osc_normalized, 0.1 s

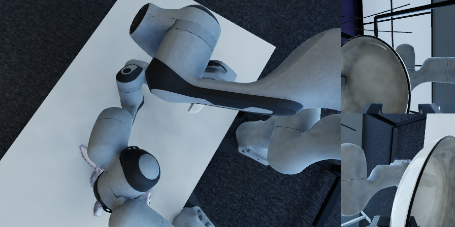R 291 -193 352, -68 -20 -70, 69 14 -71, 6. L 361 -180 181, -92 -16 37, -36 -7 -93, 32. Camera 283 14 918, 8 -12 -99, -78 -63 1

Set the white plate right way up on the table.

[0.000, 0.000, 0.000, 0.000, 0.000, 0.000, 1.00, -0.008, -0.001, 0.001, 0.002, 0.004, 0.002, 0.16]
